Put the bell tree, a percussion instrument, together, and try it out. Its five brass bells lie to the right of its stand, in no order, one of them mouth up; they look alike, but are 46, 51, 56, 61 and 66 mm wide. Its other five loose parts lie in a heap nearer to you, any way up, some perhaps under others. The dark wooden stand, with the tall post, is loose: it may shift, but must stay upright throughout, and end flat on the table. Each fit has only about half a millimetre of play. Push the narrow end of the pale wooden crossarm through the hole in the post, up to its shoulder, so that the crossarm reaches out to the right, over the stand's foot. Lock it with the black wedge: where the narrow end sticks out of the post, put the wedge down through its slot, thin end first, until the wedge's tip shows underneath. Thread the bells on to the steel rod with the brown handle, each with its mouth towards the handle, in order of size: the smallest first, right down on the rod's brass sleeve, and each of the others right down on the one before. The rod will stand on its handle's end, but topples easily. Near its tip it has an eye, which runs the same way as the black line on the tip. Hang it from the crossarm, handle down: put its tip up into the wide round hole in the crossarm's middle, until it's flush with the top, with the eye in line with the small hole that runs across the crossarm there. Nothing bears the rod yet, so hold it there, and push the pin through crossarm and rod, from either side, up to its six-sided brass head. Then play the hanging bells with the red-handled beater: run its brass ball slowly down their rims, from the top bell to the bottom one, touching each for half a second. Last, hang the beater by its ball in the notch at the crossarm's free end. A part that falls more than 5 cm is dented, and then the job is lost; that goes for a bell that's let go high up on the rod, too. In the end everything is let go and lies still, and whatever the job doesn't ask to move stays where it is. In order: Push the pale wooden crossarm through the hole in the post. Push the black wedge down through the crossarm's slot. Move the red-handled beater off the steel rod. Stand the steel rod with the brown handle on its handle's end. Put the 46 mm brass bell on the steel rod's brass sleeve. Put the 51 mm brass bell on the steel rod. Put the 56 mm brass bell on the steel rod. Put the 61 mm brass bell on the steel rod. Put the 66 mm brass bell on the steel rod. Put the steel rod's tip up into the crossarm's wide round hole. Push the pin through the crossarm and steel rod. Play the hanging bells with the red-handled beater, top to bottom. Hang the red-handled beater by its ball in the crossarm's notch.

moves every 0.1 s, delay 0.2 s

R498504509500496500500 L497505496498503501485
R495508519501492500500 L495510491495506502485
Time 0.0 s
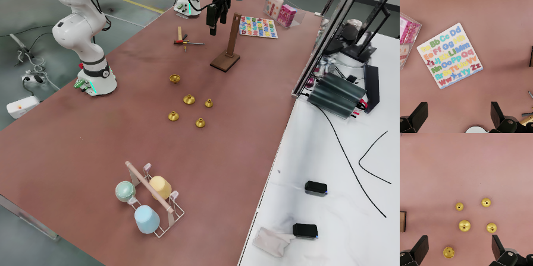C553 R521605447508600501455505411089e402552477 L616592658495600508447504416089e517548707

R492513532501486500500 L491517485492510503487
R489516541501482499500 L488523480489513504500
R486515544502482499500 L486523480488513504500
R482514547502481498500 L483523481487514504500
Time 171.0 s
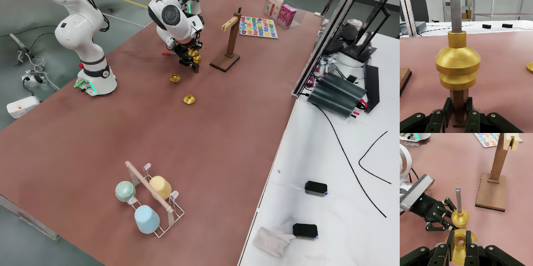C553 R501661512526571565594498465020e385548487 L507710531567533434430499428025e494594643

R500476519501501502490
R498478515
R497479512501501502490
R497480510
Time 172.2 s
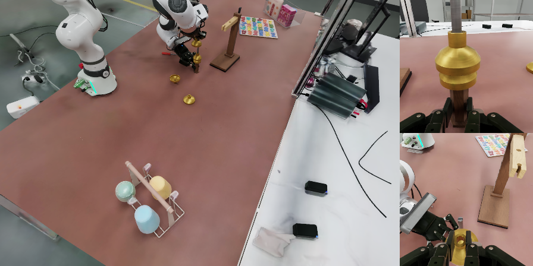C553 R504655522525571566595497468020e385548488 L507710531567533434430499428025e494594643

R494486502501502502490
R494487502
R493489502
R493494501
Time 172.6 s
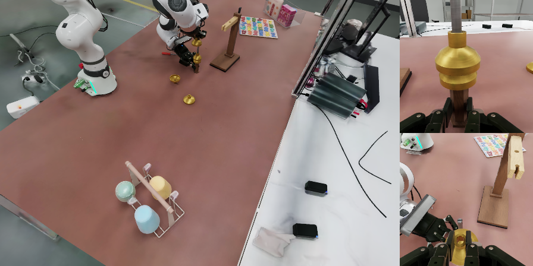C553 R504653522526570566594498466020e383548488 L507710531567533434430499428025e494594643

R494500499
R495504497
R496506496
R497505497
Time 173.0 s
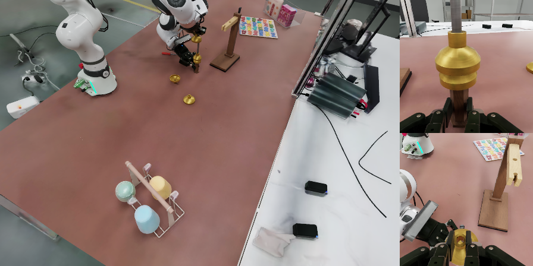C553 R503650523526570567594499465020e381548489 L507710531567533434430499428025e494594643

R499503497
R500501498
hold
hold
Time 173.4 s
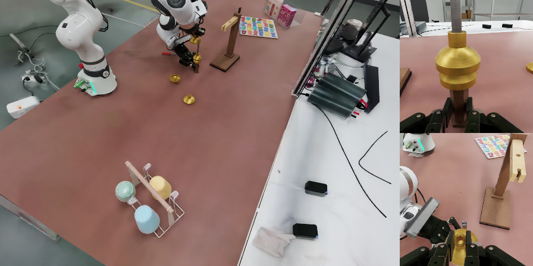C553 R502652523525571566594499466020e381548489 L507710531567533434430499428025e494594643

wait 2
R506499511
R510499521
R511498522
R515499525
R518501524
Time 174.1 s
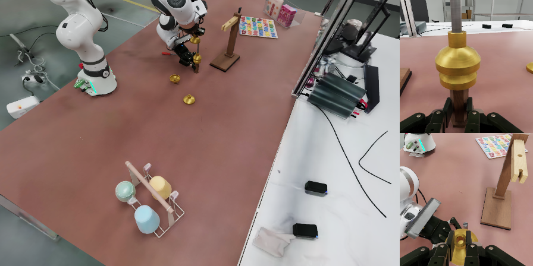C553 R501651526524571567594500467020e381548489 L507710531567533434430499428025e494594643

R518503519
R518507517
R519509515
R518512512
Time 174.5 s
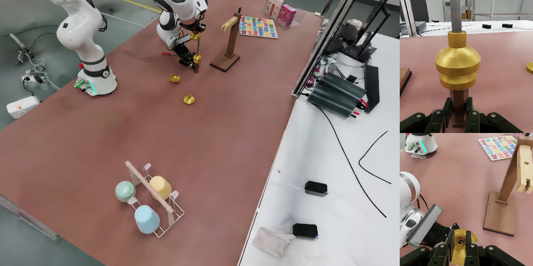C553 R502650530523571566595499468020e382548489 L507710531567533434430499428025e494594643

R518513511
R517511509
R517510509
R517510509502502499490
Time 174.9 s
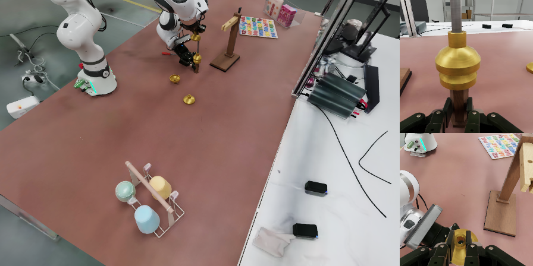C553 R502653531522572566595500468020e383548489 L507710531567533434430499428025e494594643

R517510509502502499490
R517510509502502498490
R517509509502502498490
R516508509502502498490
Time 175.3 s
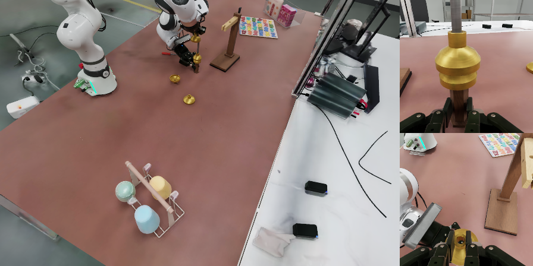C553 R503655531522573565595501467020e385548489 L507710531567533434430499428025e494594643

R516506509503501498490
R516505509503501497490
R516504508503501497490
R516503508503501497490
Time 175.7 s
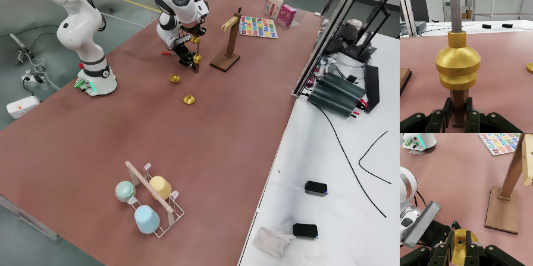C553 R503656531522573565594501467020e386548489 L507710531567533434430499428025e494594643

R516503508502501497490
R514504507502501498490
R510504505
R506503503
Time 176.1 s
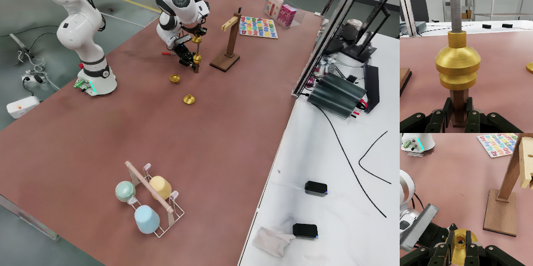C553 R505656533523571566594500466020e388548489 L507710531567533434430499428025e494594643

R502500501
R500498500
R498497499
R497497499
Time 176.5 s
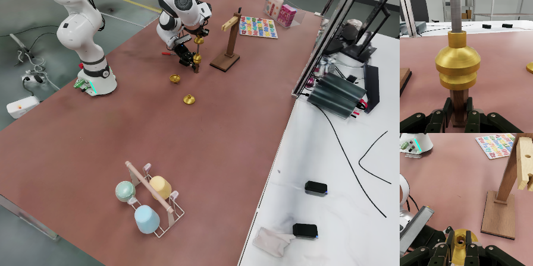C553 R507658534524571567594500466020e390549489 L507710531567533434430499428025e494594643

R497498499
R497498499
R497498499
R497498499
R497498499
R497498499
R497498499
R497498499
R497499499
R497501499
R497502499
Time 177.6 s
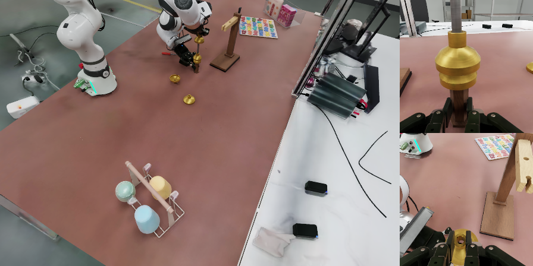C553 R508656534524570567594500466020e390549489 L507710531567533434430499428025e494594643

R497502499
hold
hold
hold
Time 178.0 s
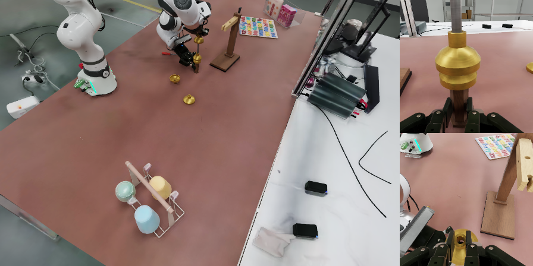C553 R507657533524571567594500466020e390549489 L507710531567533434430499428025e494594643

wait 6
R500501500
R500502500
R500503500
R501503500
R501504500
R501504500
R501505500
R502506500
R502507500
R502508500
R502509500
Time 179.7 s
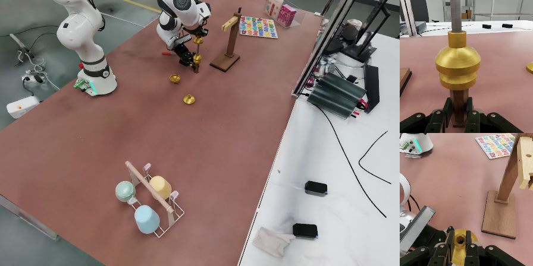C553 R506657534524570567594501466020e389549489 L507710531567533434430499428025e494594643

R502509500
R502509500
R502509500
R502509500
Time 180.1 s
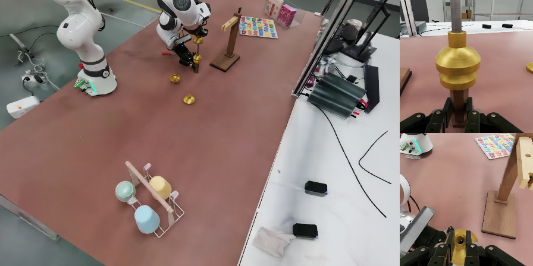C553 R506657534524570567594501465020e389549489 L507710531567533434430499428025e494594643

R502509500
R502509500
R502509500
R501508501
R501505501
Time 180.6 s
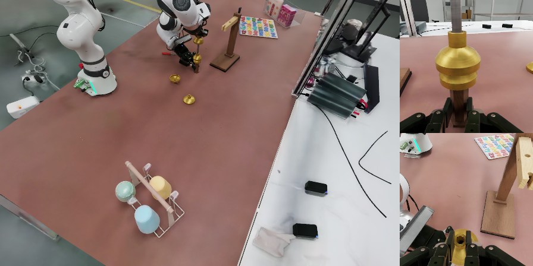C553 R507658533525570567594499465020e390549489 L507710531567533434430499428025e494594643

hold
R502496501
R502493501
R502493501
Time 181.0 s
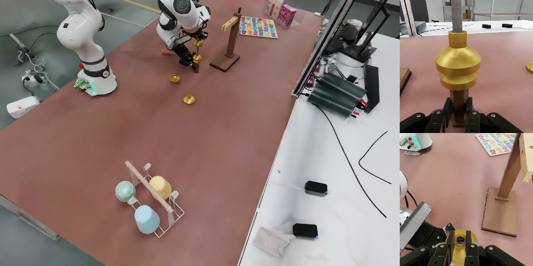C553 R506661533524571566594500466020e392549489 L507710531567533434430499428025e494594643

R502493501
R502494501
R501495501
R500495501
R500496501
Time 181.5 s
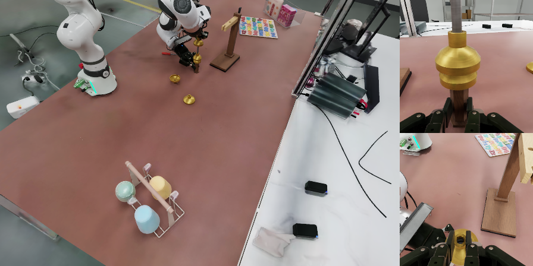C553 R507661534524571566594500466020e392549489 L507710531567533434430499428025e494594643

R500496501
R500496500
R499496500
R499497500
R498498500
R498499500
R498499500
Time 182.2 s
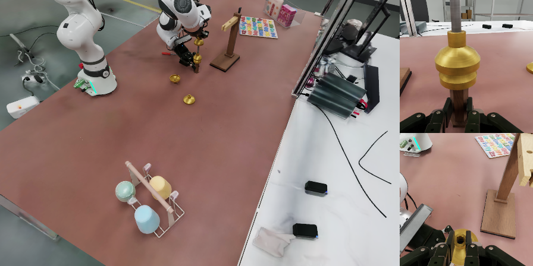C553 R507660534524570567594500466020e392549489 L507710531567533434430499428025e494594643

R498500500
R498500500
R498501500
R498501500
R498504500
R498507500
R499514500
R499521500
R499530500
R500539500
R501545500
R502547500
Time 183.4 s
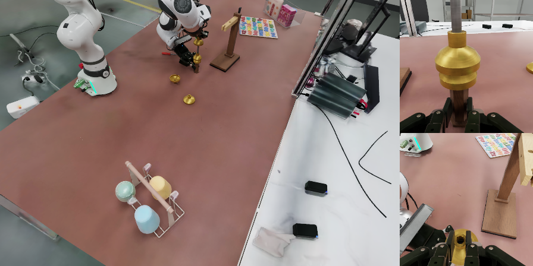C553 R507661534523571567594501466020e393549488 L507710531567533434430499428025e494594643

R502541500
R503537499
R503532499
R504529500
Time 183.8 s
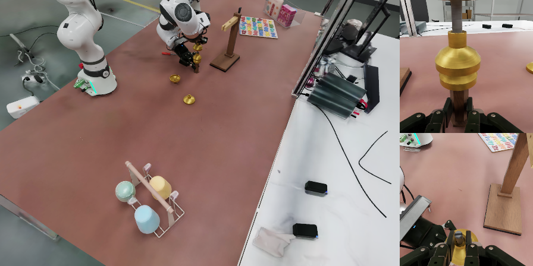C553 R506670534522571567594502467020e398550488 L507710531567533434430499428025e494594643

R504525500
R504525500
R504525500
R504525500
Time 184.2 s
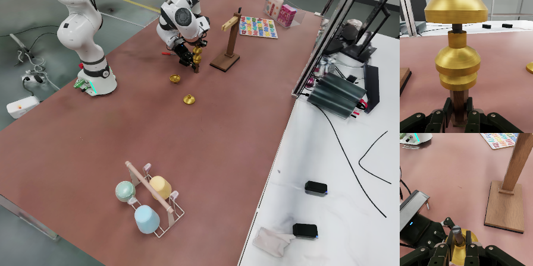C553 R506673534522571567594502467020e400551488 L507710531567533434430499428025e494594643

R504525500
R504525500
R504522500
R504520500
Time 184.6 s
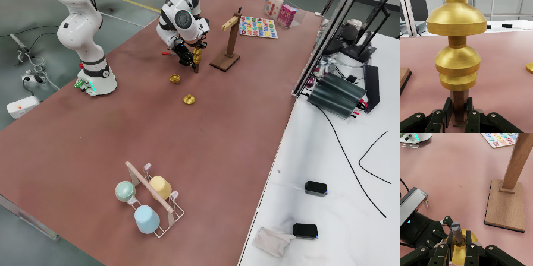C553 R506675534523571567594501467020e402552488 L507710531567533434430499428025e494594643

R504519500
R504518500
R504518500
R503516500
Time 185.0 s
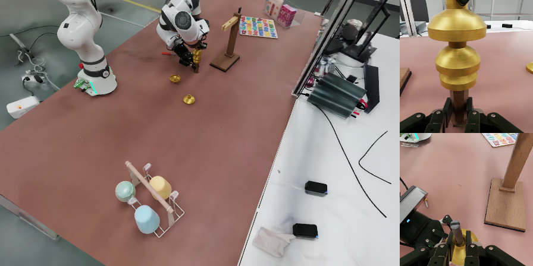C553 R506676534523571567594501467020e403552488 L507710531567533434430499428025e494594643

R503511500
R503504500
R501503500
R501503500
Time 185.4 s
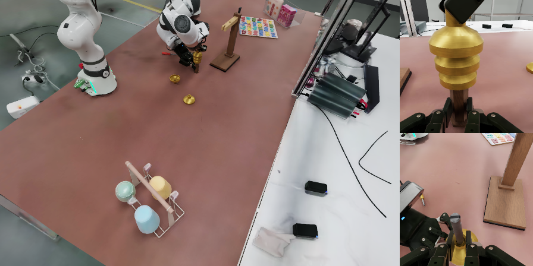C553 R507679534524570567594500466020e405553487 L507710531567533434430499428025e494594643

R501503500
R501503500
R501503500
R501503500
R501503500
R501503500
R501503500
R501503500
R500501500
R499500500
R499500500500500500521
R499500500500500500521
R499500500500500500521
R499499500500500500514
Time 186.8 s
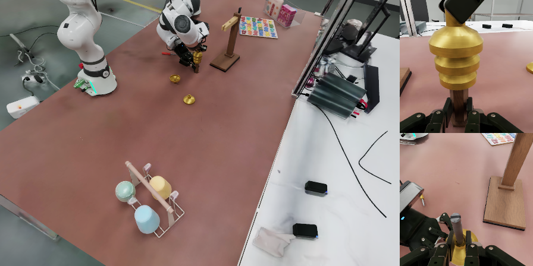C553 R507680534524570567594500466026e405553487 L507710531567533434430499428025e494594643

R500497499
R501495498
R501494498
R501494498
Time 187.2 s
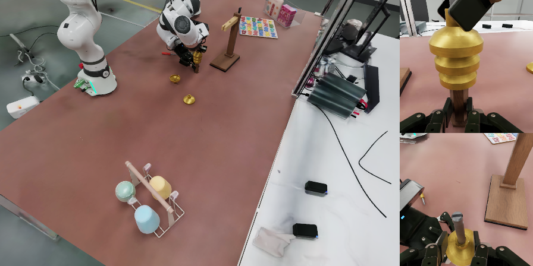C553 R507681534524571567594500466040e406553487 L507710531567533434430499428025e494594643

R500495498
R499496498
R498496498
R498497498
R496492494
R494487490
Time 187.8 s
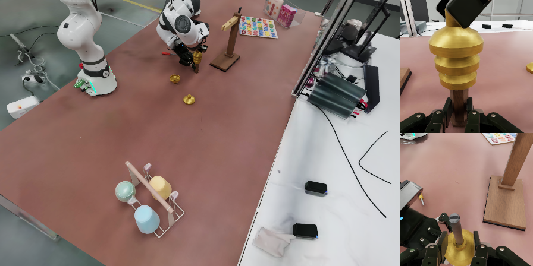C553 R507680534524571567594500466040e406553487 L507710531567533434430499428025e494594643

R489477478
R482470468
R472478460500495502538
R463488456501492503538
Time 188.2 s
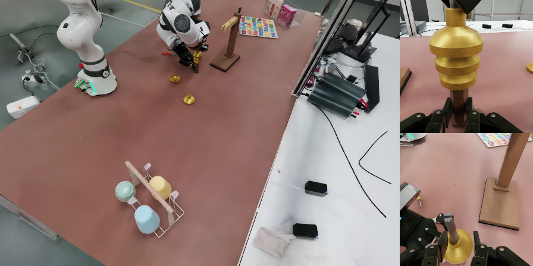C553 R509675530526569567594498465040e402552487 L507710531567533434430499428025e494594643

R462498462501491504538
R461514467502487504525
R462525472503484503511
R461533474504482503500
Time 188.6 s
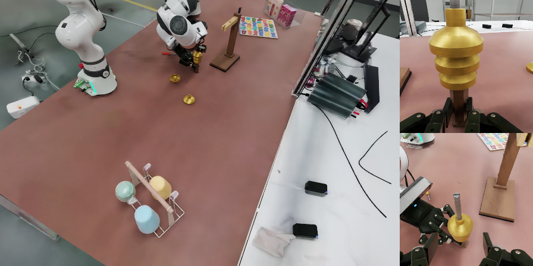C553 R502671518522568570596500471079e397550484 L507710531567533434430499428025e494594643

R471530481503485503500
R472534480504485503500
R472537480505483503500
R470539476506481502500
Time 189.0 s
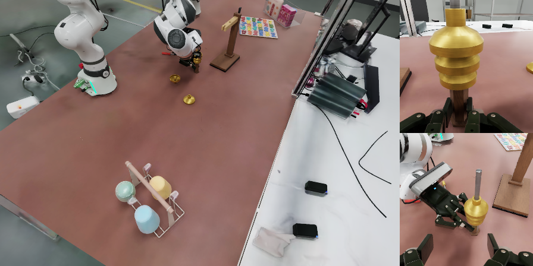C553 R493677511513564575599500483078e400551481 L507710531567533434430499428025e494594643

R478532480505485503500
R480532479506486503500
R480531480506486502500
R479530481507485502500
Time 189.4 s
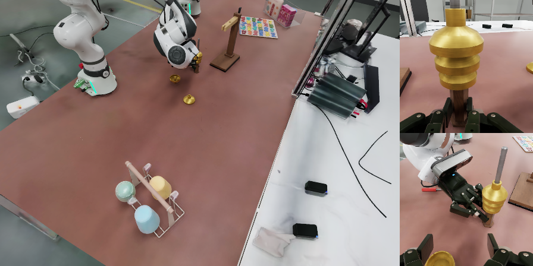C553 R486685505503560580600500496078e407554476 L507710531567533434430499428025e494594643

R480529481506486502500
R482526483505488503500
R484523486504490503500
R486519489504491503500
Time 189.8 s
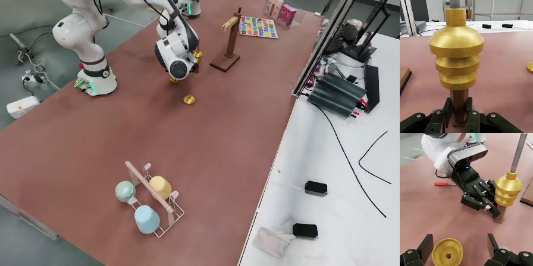C553 R481690501496555583600498506078e413557472 L507710531567533434430499428025e494594643

R486517490503491503500
R486515490503491503500
R486515490503492503500
R486515490503492503500e513513482
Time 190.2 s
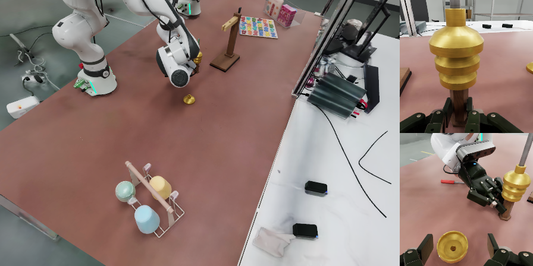C553 R479693499492552585599498511078e417560469 L507710531567533434430499428025e494594643

R486516490502493503500e513513481
R488514492502494503500
R491511495502494502500
R492510497501494503500
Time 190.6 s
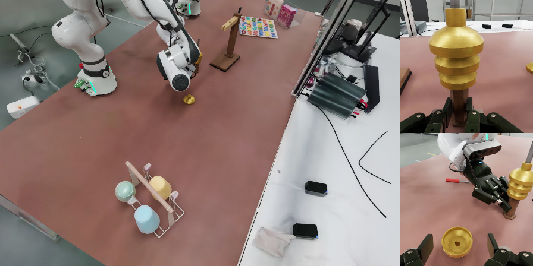C553 R478695496490551586599497513078e418562466 L507710531567533434430499428025e494594643

R492509499500494503500
R492508500500495503500
R491508499500495503500
R493507499501496503500
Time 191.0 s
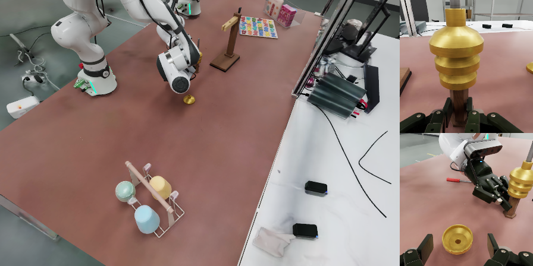C553 R477696496489551586599497515078e419563464 L507710531567533434430499428025e494594643

R496506499501498503500
R499504499
hold
hold
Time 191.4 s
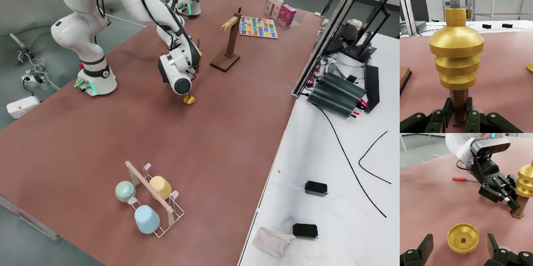C553 R475698496485549586598499518078e421564464 L507710531567533434430499428025e494594643

R500497500
R499497500
R499497500
R499497500
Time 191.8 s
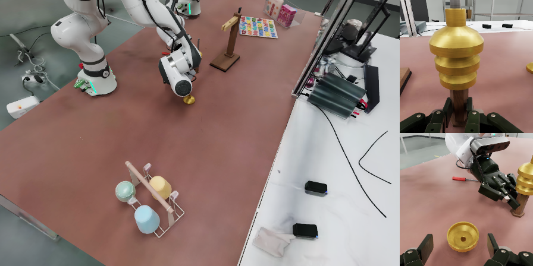C553 R476698496484549586598499518078e422565463 L507710531567533434430499428025e494594643

R499497500
R499497500
R499497500
R498507508
R497514514
R496521518
R497524518
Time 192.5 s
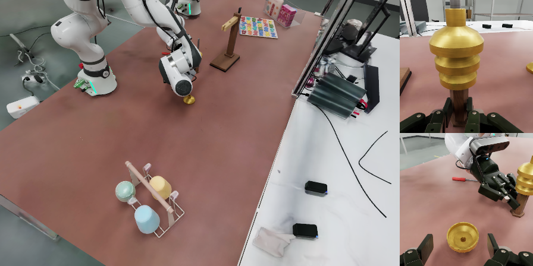C553 R476698497484549586598500519078e422565463 L507710531567533434430499428025e494594643

R498526517
R500526515e510510492
R502525514500503498500e509510491
R502522513500503498500
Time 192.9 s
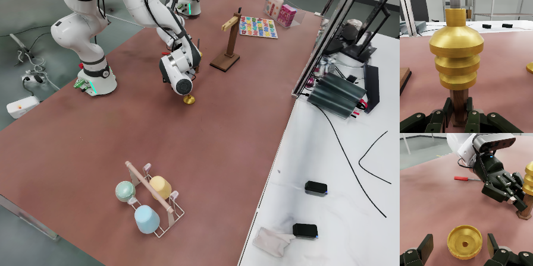C553 R474702500482550585598501520078e423566463 L507710531567533434430499428025e494594643

R501520510500503498500
R501516507501503499500
R501516508501503498500
R501516508501503498500e505509488
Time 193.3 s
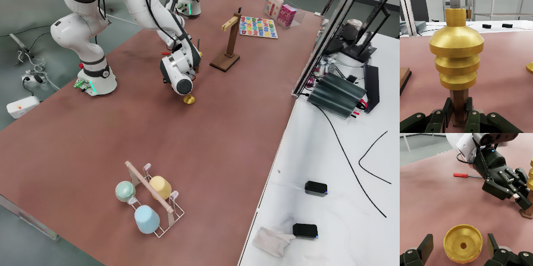C553 R474705503482550585598501521078e424567461 L507710531567533434430499428025e494594643

R502516508501503498500e504509486
R501515507501503498500
R500514504501503499500
R499513503
